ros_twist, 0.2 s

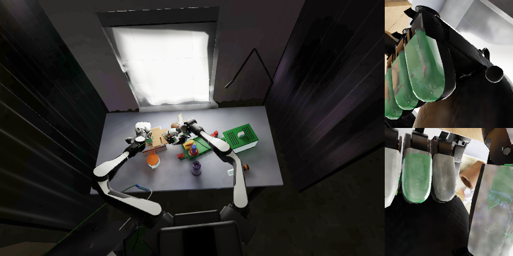R 528 153 94, 62 77 -13, 0 17 99, 7, tips 47 88 66, 47 55 69, 23 73 8, 36 71 -7, 49 71 -22. L 518 265 103, 4 -39 -92, 99 16 -2, 47, tips 26 -109 77, 27 -35 81, 18 -73 13, 35 -70 1, 50 -70 -13. Camera -133 8 1280, 51 -2 -86, -9 -100 -2

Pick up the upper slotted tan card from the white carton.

right_twist: {linear: {x: 0.006, y: -0.033, z: 0.042}, angular: {x: 0.13, y: -0.02, z: -0.05}}
right_gripper: {position: 0.000}
right_thumb: {thumb_x: 0.000, thumb_y: 0.000, thumb_z: 0.000}
right_index: {index_x: 0.000, index_y: 0.000, index_z: 0.000}
right_middle: {middle_x: 0.000, middle_y: 0.000, middle_z: 0.000}
right_ring: {ring_x: 0.000, ring_y: 0.000, ring_z: 0.000}
right_little: {little_x: 0.000, little_y: 0.000, little_z: 0.000}
left_twist: {linear: {x: 0.000, y: 0.000, z: 0.000}, angular: {x: 0.00, y: 0.00, z: 0.00}}
left_gripper: {position: 0.044}
left_thumb: {thumb_x: 0.000, thumb_y: 0.000, thumb_z: 0.000}
left_index: {index_x: 0.000, index_y: 0.000, index_z: 0.000}
left_middle: {middle_x: 0.000, middle_y: 0.000, middle_z: 0.000}
left_ring: {ring_x: 0.000, ring_y: 0.000, ring_z: 0.000}
left_little: {little_x: 0.000, little_y: 0.000, little_z: 0.000}
